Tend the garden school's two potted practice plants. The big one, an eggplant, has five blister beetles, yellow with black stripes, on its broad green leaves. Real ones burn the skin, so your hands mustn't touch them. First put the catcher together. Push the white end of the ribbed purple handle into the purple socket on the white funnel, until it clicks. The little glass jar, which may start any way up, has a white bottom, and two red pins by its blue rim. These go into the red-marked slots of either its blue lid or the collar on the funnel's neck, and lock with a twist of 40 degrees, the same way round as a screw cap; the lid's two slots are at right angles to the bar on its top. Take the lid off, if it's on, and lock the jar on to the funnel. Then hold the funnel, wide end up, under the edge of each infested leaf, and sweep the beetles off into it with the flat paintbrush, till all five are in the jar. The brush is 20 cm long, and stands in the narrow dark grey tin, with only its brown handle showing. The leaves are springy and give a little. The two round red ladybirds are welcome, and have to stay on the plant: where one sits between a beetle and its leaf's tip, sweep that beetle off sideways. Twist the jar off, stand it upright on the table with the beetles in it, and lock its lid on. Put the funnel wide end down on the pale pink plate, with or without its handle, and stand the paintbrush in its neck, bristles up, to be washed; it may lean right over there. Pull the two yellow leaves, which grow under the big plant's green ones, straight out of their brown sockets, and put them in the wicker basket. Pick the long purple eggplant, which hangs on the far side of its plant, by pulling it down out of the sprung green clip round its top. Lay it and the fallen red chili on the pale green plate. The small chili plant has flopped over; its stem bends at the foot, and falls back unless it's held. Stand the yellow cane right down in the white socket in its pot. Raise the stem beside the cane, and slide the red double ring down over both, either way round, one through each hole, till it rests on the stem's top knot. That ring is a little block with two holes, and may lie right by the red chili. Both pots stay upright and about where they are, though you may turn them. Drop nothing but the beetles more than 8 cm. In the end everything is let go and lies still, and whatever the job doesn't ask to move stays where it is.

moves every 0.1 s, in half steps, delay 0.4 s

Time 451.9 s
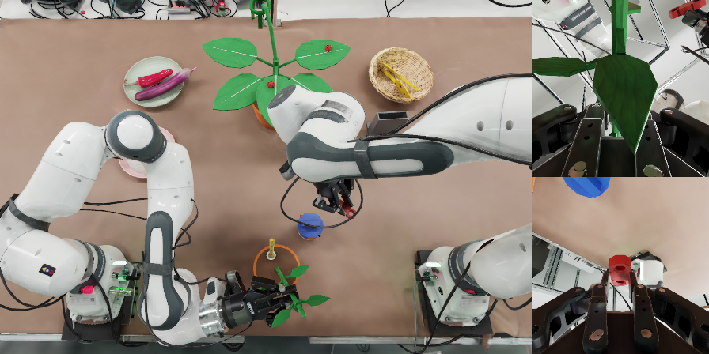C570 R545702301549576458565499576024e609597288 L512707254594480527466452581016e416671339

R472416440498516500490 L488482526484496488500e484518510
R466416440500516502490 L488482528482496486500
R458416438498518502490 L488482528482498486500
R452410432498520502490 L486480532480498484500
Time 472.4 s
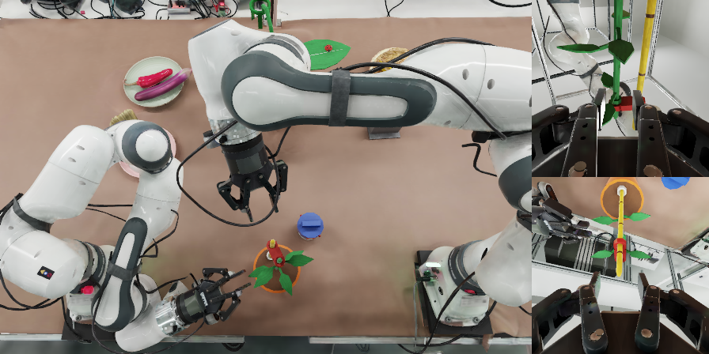C570 R494664288523578442592502539047e593609301 L482708262588474540459503591026e417677338

done
